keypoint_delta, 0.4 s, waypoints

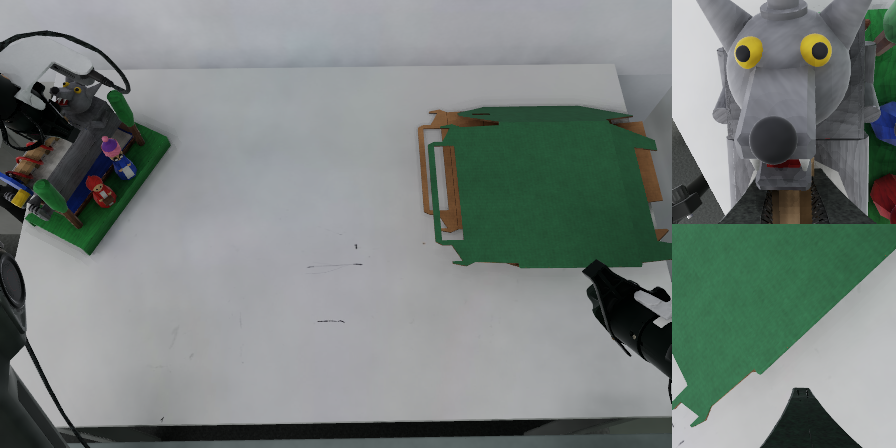R 296 674 221, -11 76 64, 66 53 -53, 0. L -408 705 480, 3 94 34, 89 13 -44, 18. Camera 850, -1 91 42, 100 1 0

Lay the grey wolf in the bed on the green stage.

R500500500 L501503505482500504515505487
